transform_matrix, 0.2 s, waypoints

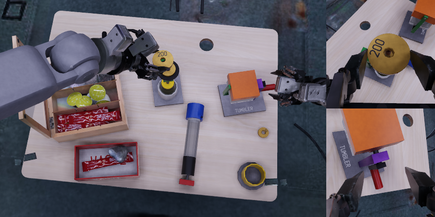R 571 -288 164, 38 39 -84, 90 2 43, 59. L 567 35 276, 38 -55 -74, -82 -57 0, 56. Camera 169 -5 1165, 29 3 -96, 9 -100 0
right matrix: -0.188 0.904 0.384 0.571 0.919 0.024 0.393 -0.288 0.346 0.427 -0.835 0.164; gripper: 0.059
left matrix: 0.424 -0.823 0.378 0.567 -0.612 -0.568 -0.551 0.035 0.668 0.003 -0.744 0.276; gripper: 0.056

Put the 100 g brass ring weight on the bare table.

right matrix: -0.161 0.907 0.390 0.574 0.909 -0.017 0.416 -0.269 0.384 0.421 -0.822 0.191; gripper: 0.060
left matrix: 0.421 -0.824 0.379 0.559 -0.611 -0.567 -0.553 0.047 0.670 0.001 -0.742 0.283; gripper: 0.015
